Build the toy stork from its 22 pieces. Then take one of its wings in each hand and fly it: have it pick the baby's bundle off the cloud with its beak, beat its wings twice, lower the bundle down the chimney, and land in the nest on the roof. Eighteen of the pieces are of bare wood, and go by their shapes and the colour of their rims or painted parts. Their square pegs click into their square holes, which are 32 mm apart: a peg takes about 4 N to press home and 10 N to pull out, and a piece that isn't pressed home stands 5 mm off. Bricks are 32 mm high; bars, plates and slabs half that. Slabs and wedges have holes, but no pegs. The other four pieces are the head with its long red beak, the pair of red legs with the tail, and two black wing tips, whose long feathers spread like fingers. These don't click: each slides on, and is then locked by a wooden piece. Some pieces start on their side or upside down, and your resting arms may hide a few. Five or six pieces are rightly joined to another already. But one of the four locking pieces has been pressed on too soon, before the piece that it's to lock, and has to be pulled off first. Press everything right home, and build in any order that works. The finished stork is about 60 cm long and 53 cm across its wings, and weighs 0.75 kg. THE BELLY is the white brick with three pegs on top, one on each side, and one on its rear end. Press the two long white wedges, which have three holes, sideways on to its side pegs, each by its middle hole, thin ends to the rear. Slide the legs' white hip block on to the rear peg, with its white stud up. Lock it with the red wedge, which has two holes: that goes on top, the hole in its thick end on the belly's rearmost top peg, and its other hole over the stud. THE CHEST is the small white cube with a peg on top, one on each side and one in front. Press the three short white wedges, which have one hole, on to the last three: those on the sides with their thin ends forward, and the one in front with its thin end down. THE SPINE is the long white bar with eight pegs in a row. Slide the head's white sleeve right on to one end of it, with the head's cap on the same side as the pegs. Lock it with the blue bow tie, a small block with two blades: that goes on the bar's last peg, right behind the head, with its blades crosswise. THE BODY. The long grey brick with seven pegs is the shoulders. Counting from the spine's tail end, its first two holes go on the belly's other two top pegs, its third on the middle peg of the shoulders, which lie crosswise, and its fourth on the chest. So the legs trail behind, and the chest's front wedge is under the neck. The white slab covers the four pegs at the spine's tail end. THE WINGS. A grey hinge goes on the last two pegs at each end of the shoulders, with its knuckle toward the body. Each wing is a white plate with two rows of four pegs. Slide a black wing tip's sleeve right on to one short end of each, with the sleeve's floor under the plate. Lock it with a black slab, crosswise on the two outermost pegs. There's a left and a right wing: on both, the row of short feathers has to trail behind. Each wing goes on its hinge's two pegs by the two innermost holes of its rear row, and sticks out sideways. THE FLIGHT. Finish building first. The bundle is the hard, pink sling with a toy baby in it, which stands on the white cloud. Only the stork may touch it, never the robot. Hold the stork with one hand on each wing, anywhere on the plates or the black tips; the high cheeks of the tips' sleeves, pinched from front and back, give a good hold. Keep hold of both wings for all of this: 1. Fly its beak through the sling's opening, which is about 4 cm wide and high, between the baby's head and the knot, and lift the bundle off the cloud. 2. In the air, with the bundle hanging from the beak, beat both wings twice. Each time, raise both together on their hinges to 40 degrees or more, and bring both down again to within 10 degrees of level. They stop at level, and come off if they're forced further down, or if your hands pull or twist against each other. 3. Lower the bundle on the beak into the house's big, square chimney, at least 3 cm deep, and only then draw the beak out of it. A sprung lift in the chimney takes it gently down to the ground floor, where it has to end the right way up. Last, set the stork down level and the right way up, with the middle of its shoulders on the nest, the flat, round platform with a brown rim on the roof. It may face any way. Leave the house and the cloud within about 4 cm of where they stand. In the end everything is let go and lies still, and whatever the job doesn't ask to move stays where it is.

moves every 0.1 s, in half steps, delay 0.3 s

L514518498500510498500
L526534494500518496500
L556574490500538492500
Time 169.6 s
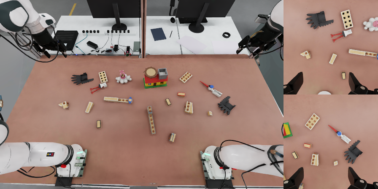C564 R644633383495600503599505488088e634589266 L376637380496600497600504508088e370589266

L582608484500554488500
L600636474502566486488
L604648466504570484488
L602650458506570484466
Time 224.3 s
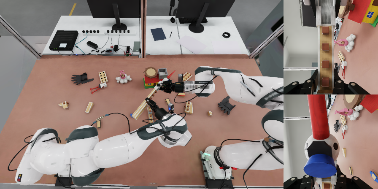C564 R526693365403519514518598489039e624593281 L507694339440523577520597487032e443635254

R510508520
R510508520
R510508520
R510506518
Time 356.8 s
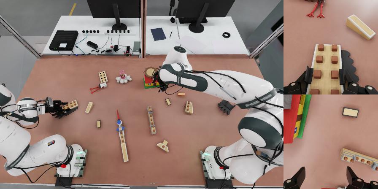C564 R525703368475596491547504412083e606597281 L333757350564569535552496415071e339606295

L498508498
L498508498
L498508498
L498508498
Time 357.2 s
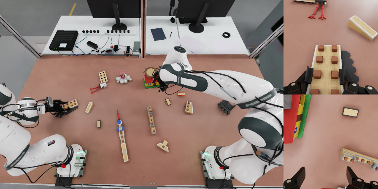C564 R525703368475596491547504412083e606597281 L333757351564568536551497414071e338607296

L498508498
L498508498
L498508498
L498508498
L498508498
L498508498498500502518
L498508498498500502518
L498508498498500502518
L498506498498500502513
hold
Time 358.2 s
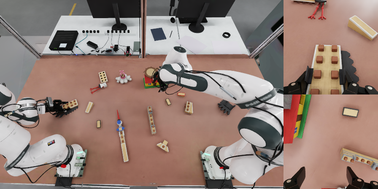C564 R525703368475596491547504412083e606597281 L333758351564568536551497414073e338607296

L500494498
L500490498
L502490498
L502488498
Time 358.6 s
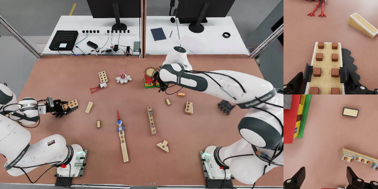C564 R525703368475596491547504412083e606597281 L333760351564568535551496414088e337608297

L502488498
L504490498
L496480492
L490470486502500498500
L474452476
